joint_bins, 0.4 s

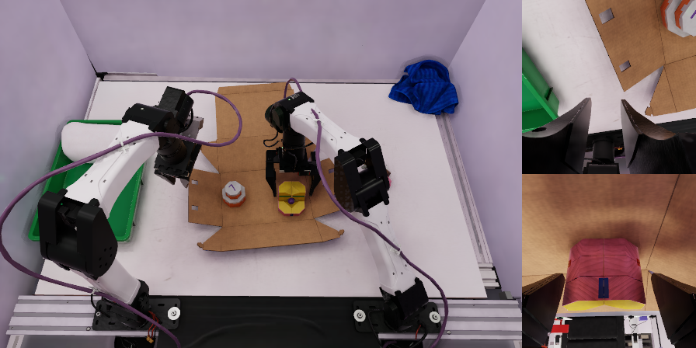R joints 32 142 127 -88 -6 30, 319 -68 42, -25 -1 -97, 2 -100 1, 92. L joints -19 92 82 -67 -1 -3, 288 213 147, 24 -6 -97, -27 -96 0, 31. Camera -178 9 943, 52 1 -85, 1 -100 0

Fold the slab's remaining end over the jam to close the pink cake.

128 128 128 128 128 128 255 128 128 128 128 128 128 89
